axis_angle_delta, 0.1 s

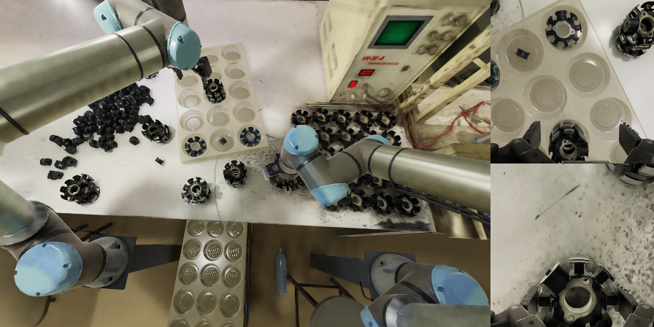R 313 -119 16, 0 0 -100, 93 37 0, 86. L 600 218 203, 0 0 -100, 24 97 0, 87. Camera 83 -1 745, 37 3 -93, 6 -100 -1

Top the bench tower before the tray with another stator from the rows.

right position: 0.1 0.1 1.8; rotation: 0.47 -0.48 0.74 0.2; gripper: 4.6
left position: 0.0 0.0 0.0; gripper: 8.8
